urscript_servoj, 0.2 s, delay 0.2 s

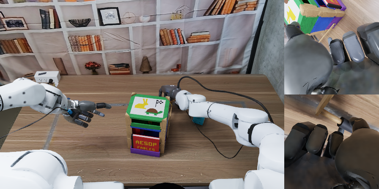R joints 5 -27 -90 -58 4 -15 -4, 740 -73 47, 13 23 -96, -97 22 -8, 18, tips -57 -150 229, -56 -177 229, -28 -136 138, -7 -141 132, 7 -152 120. L joints -90 77 162 -125 -100 36 18, 472 183 251, -6 -89 -45, 29 42 -86, 76, tips -77 123 222, -78 214 221, -32 148 126, -15 158 120, 5 162 111. Camera -182 47 963, 73 -2 -68, -4 -100 -1
servoj([0.0851, -0.4715, -1.5749, -1.0138, 0.0759, -0.2607, -0.0683]) # right
rq_move(207) # right
set_thumb([-0.057, -0.150, 0.229]) # right
set_index([-0.056, -0.177, 0.229]) # right
set_middle([-0.028, -0.136, 0.138]) # right
set_ring([-0.007, -0.141, 0.132]) # right
set_little([0.007, -0.152, 0.120]) # right
servoj([-1.5792, 1.3420, 2.8237, -2.1843, -1.7418, 0.6344, 0.3081]) # left
rq_move(51) # left
set_thumb([-0.077, 0.123, 0.222]) # left
set_index([-0.078, 0.214, 0.221]) # left
set_middle([-0.032, 0.148, 0.126]) # left
set_ring([-0.015, 0.158, 0.120]) # left
set_little([0.005, 0.162, 0.111]) # left

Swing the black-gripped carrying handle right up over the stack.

servoj([0.0851, -0.4722, -1.5749, -1.0138, 0.0759, -0.2589, -0.0687]) # right
rq_move(254) # right
servoj([-1.6097, 1.3324, 2.8389, -2.1097, -1.5841, 0.6545, 0.1559]) # left
rq_move(43) # left
set_middle([-0.032, 0.148, 0.125]) # left
